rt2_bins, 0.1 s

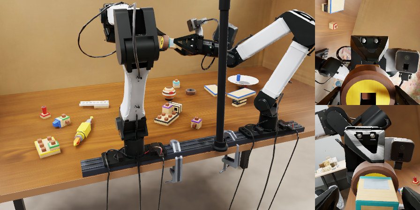R 197 43 322, 11 98 19, 95 -5 -30, 63. L 204 88 325, 11 -96 -25, 31 -20 93, 51. Camera -722 420 517, 87 -30 -40, -33 -95 -1

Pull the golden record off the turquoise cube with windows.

0 128 128 128 128 128 128 88 128 128 128 128 128 128 225
